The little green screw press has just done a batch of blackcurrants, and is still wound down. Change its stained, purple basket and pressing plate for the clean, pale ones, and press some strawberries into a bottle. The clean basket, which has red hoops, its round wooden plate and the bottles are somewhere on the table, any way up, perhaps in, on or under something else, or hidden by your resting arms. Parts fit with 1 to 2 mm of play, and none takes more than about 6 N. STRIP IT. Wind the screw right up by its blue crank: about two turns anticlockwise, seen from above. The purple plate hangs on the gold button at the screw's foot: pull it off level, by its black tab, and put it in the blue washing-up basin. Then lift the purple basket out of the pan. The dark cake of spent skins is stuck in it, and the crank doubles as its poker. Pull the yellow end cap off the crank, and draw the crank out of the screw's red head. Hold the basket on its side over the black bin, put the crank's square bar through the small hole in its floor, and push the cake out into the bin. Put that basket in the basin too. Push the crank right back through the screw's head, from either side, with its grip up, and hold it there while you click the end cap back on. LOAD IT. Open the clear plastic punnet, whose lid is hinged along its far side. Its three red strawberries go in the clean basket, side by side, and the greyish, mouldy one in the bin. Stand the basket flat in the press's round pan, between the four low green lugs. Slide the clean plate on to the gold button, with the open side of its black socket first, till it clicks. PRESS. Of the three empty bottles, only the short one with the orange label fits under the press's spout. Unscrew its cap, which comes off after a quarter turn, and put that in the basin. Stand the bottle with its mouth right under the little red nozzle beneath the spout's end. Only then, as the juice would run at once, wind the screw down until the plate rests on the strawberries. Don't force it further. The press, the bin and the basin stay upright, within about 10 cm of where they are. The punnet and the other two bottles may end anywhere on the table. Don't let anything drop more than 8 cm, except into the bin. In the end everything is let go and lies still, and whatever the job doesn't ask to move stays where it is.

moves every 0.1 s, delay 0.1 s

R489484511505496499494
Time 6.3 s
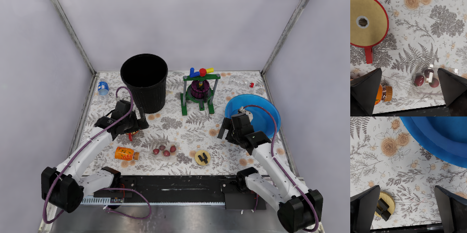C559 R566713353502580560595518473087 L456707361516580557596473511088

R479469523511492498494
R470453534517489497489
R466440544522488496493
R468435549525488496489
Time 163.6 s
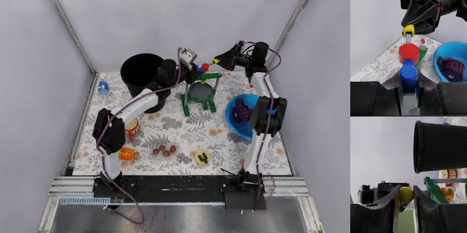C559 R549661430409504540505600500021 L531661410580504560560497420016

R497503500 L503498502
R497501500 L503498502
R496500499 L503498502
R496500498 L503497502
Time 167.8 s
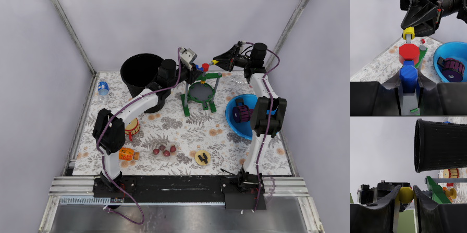C559 R548660429408504540504600500021 L531661410580504560560497420016

R502502502 L503497502
R499503500 L504498503501499499490
R496503497 L504498503
R493504495 L504498503500499500490
R490503494 L505498504
R492502496 L505498504
R491502494 L505498504
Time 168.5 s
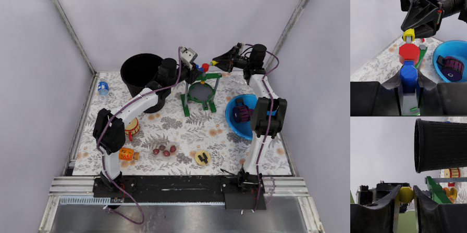C559 R547661428409504542504600498021 L531661410580507560560497420016

R489502493 L505498504
R491502494 L505498504
R491502495 L504498504
R491503496 L504498504
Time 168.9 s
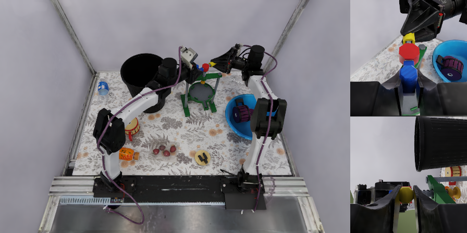C559 R544661426409504540504600498021 L531661410580507559560496420016

R491503496 L504498504
R492503497 L504498504
R494503499 L504498505
R494503499 L504498504
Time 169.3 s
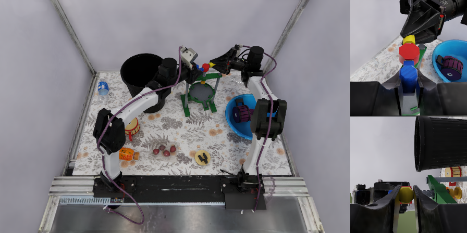C559 R543661425409504541504600498021 L531661410580507559559496420016

R494503499 L504498504
R494503499 L504498505
R494503499 L504498505
R495503499 L504498505
R495503499 L504498505
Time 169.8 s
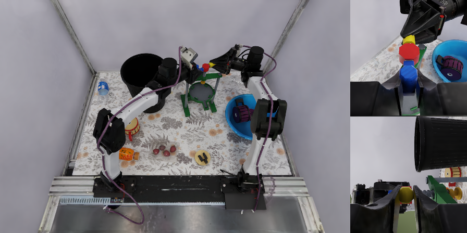C559 R543661425409504541504600499021 L531661410580507559559496420016

R495503500 L504498505
R496503500 L504498504
R496503500 L504498504
R497503500 L504498504
R497503500 L503498505
R497503500 L504498504
R498503500 L504498504
R498503501 L504498504
R498503501 L504498504
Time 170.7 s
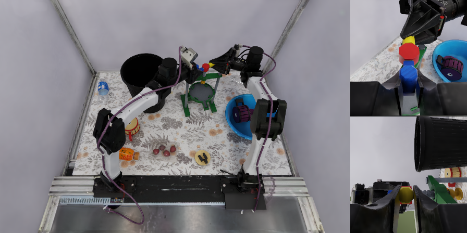C559 R542661425409504541504600500021 L531661410580507559560497420016

R499503501 L503498504
R499503501 L504498504
R500503501 L504498504
R500503501 L504498504
R500502501 L504498504
R500502501 L504498504
R500503501 L504498504
R498502498499498500490 L504498504
R495501495499497500490 L504498504
R492501493499495500490 L503498504
R490500490499494500490 L504498504
R490500490499494500490 L504498504
R490500491499494500490 L504498504
R490500491499494500490 L504498504
R493501493499495500490 L504498504
R495501495499496500490 L504498504
R496501496499497500490 L504498504
R498502498499498500490 L504498504
R500502500499500500490 L504498504
R500503501 L504498504
R500503501 L504498504
R500502501 L504498504
R500503501 L504498504
R500503501 L504498504
R500502501 L504498504
R500502501 L504498504
R500502501 L504498504
R500502501 L504498504
R500502501 L504498504
R500502501 L504498504
R500502501 L504498504
R500502501 L504498504
R500502501 L504498504
R500502501499500500529 L504498504502498499526
R500502501499500500529 L503498504502498499526
R500502501499500500527 L503498504502498499523
R510501505498503500500 L504486496503501497500
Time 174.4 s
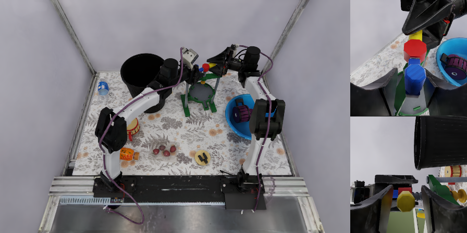C559 R535661422406504535504600501049 L531669413577513563564497423040

R520501510498506500500 L504469490506504494500
R520500510498506501500 L504466489507504493500
R514499508499505501500 L504466489506504494500
R506499505 L503469490506504494500
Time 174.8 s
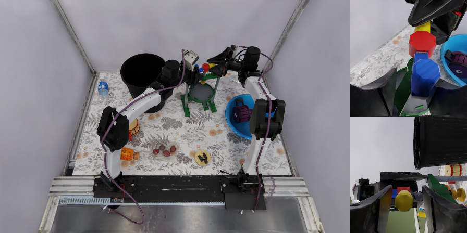C559 R541662424408504539504600499049 L531668414577512563564497423040

R500499502 L503473490505504495500
R508498497 L494478485504503496500
R519496492 L485489480
R528494485502499499500 L474502477497500501500
